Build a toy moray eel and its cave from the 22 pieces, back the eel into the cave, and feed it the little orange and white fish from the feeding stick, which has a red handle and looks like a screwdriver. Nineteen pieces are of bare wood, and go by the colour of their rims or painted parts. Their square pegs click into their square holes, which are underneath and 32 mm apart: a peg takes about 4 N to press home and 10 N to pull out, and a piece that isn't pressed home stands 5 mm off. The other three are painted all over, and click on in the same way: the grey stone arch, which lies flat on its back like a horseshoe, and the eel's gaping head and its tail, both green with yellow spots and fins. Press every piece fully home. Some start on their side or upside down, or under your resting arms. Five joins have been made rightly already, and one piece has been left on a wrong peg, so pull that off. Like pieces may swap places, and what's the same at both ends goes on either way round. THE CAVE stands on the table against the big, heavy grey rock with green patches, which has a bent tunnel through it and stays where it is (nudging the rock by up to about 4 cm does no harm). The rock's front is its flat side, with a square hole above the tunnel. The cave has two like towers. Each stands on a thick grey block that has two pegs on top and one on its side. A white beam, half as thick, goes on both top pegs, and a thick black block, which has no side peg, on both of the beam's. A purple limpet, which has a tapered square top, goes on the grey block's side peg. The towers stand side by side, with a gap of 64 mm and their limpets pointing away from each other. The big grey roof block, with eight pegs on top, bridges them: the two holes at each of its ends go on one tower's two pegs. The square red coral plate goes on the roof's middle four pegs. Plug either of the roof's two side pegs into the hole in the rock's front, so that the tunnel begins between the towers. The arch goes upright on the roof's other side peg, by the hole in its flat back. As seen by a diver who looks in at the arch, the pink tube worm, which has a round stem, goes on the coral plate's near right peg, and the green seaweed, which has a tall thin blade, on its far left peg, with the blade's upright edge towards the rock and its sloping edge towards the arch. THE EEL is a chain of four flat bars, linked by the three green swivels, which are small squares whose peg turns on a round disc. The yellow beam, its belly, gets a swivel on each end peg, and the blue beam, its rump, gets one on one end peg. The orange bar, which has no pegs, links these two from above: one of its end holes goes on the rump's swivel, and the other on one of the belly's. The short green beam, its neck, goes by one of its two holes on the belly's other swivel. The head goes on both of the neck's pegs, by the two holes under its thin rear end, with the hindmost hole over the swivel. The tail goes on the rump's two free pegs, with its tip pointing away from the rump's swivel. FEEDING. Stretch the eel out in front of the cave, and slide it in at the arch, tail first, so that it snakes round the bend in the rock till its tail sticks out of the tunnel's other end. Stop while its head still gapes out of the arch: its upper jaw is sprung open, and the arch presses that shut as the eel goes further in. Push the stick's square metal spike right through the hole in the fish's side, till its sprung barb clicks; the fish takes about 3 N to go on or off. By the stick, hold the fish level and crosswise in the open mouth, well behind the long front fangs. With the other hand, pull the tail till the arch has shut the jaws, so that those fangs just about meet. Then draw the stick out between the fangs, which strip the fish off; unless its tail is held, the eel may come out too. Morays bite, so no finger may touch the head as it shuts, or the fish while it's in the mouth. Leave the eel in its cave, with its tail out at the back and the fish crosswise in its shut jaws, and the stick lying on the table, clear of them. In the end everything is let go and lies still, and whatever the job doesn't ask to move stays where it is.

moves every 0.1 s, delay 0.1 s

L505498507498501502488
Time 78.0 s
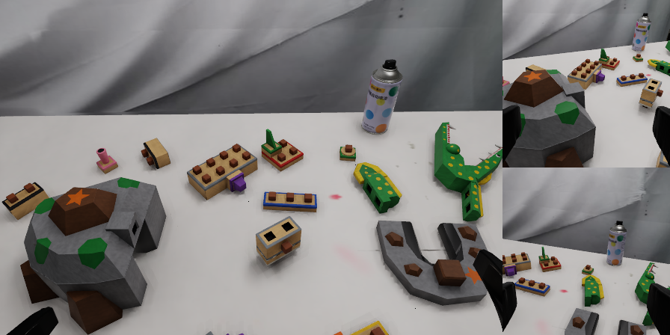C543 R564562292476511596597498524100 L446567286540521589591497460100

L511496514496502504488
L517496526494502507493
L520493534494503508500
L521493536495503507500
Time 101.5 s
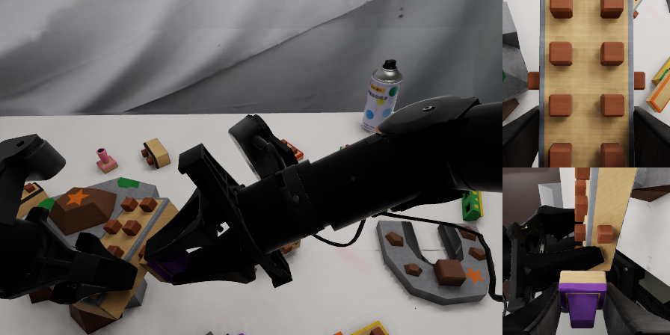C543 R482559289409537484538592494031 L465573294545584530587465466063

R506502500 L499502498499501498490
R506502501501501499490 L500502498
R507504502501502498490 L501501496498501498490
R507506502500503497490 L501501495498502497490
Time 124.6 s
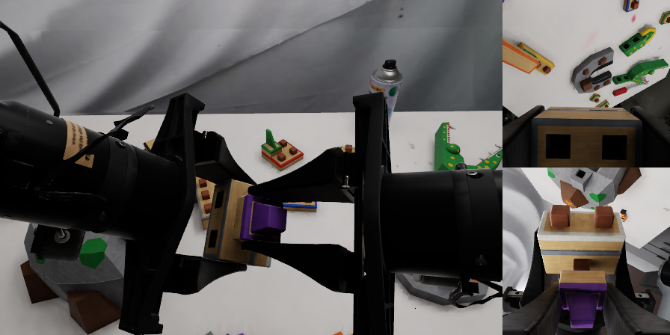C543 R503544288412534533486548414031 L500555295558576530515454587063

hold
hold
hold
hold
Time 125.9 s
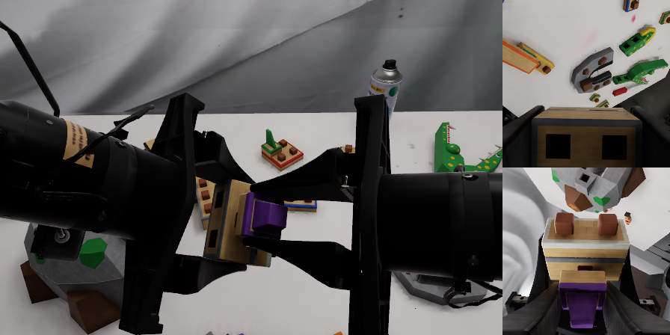C543 R504544289413534535484549414031 L500555295558576530515454587063

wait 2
R500498498500499501490
R499498497
R499498497
R499498497
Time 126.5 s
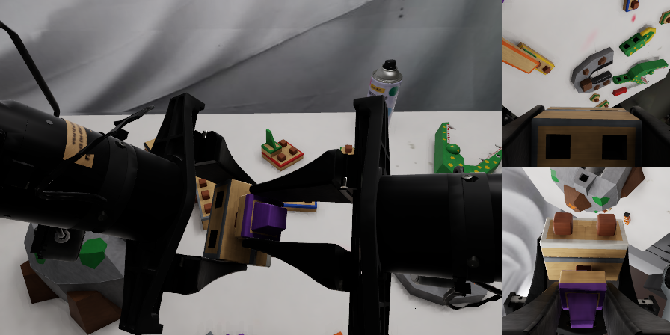C543 R504544289413534535484549414031 L500555295558576530515454587063

R499498498
R500498499
R500498499
hold
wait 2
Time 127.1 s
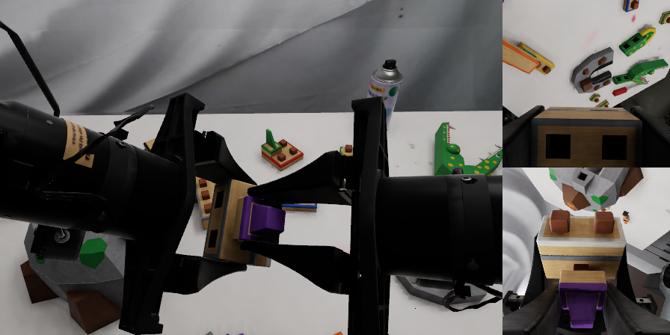C543 R503544288412534535485549414031 L500555295558576530515454587063

hold
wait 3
R500500501
R501500502
R500501502
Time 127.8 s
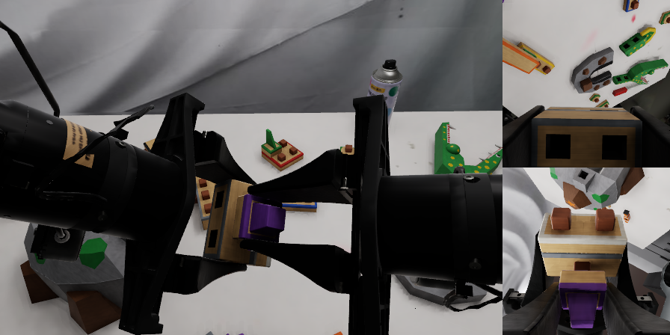C543 R503544288412533535485549414031 L500555295558576530515454587063

R500501502
R500502503
R499503503
R499504503
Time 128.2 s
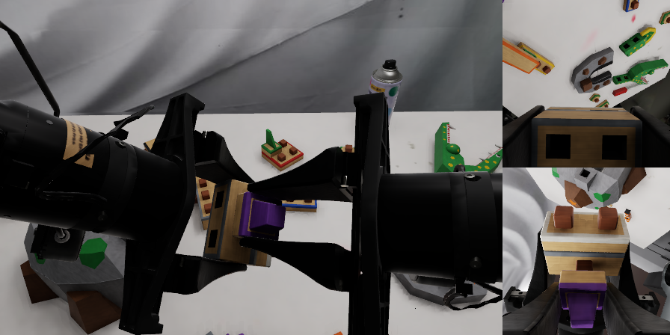C543 R503543288412532535484550415031 L500555295558576530515454587063

R499505503
R499506503
R499507504
R499508504
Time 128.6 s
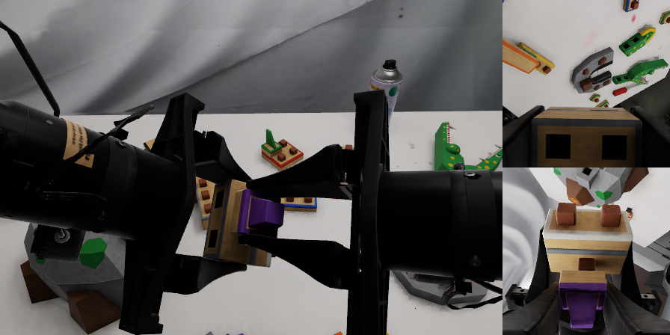C543 R503543289412531535484550415031 L500555295558576530515454587063

R499509504
R498509504
R498509504
R499508503
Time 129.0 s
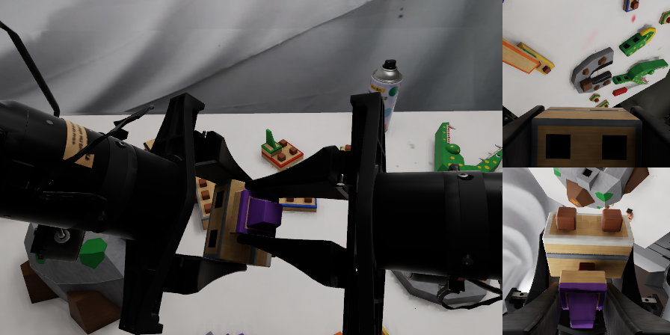C543 R503544289412531535484550415031 L500555295558576530515454587063

R499507503
R499507503
R500507503
R500507503
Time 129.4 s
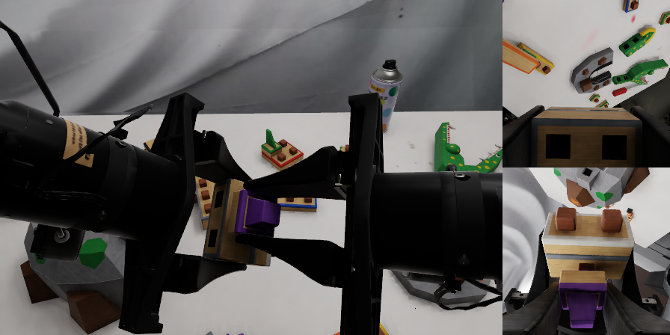C543 R503544289412531535484550415031 L499555295558576530515454587063

R500507502
R500505502
R500504501
R500503501
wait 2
R502498498
R504495495
